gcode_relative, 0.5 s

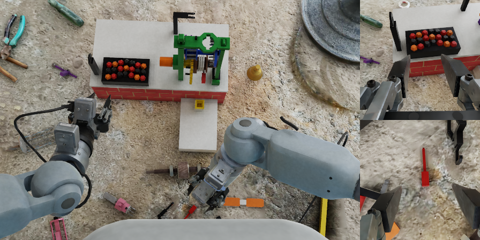R 176 -39 67, -39 32 -86, 64 77 0, 63. L 420 203 249, 80 -14 -58, -15 -99 2, 38. Camera 104 12 1201, 26 0 -97, -1 -100 0

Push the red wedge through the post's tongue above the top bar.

T1 G91 G1 X-0.3 Y0.6 Z-28.0 A5.3 B6.2 C0.1 S28.1
T2 G91 G1 X0.0 Y0.0 Z0.0 A0.0 B0.0 C0.0 S39.6
